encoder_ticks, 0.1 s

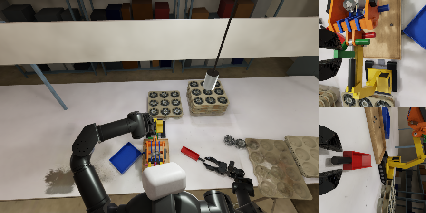R joints 4 -44 6 -55 -39 -33 72, 387 -364 30, 55 79 -25, 82 -57 0, 38. L joints -126 27 -111 -100 -113 -53 37, 508 24 314, 21 -27 -94, 97 -3 23, 16. Camera -57 16 1258, 64 -3 -77, -5 -100 0
2091,1553,2116,1425,1602,1671,2862,38,618,2359,790,913,757,1447,2474,16

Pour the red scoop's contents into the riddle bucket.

2091,1553,2116,1425,1602,1671,2862,38,613,2363,793,905,764,1440,2476,0
